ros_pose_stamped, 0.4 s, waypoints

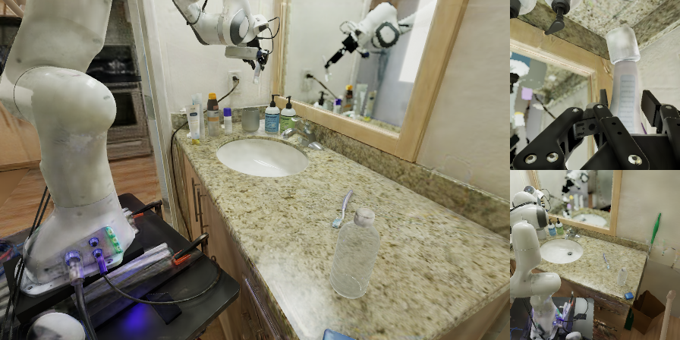R 800 230 295, 66 22 -72, -27 96 4, 41. Camera -97 -567 382, 67 60 -45, 67 -74 1
pose: {position: {x: 0.7999, y: 0.2300, z: 0.2953}, orientation: {x: -0.119, y: 0.921, z: 0.071, w: 0.365}}
gripper: {position: 0.0415}

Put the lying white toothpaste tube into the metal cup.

pose: {position: {x: 0.7960, y: 0.2609, z: 0.1763}, orientation: {x: -0.106, y: 0.920, z: 0.072, w: 0.369}}
gripper: {position: 0.0014}
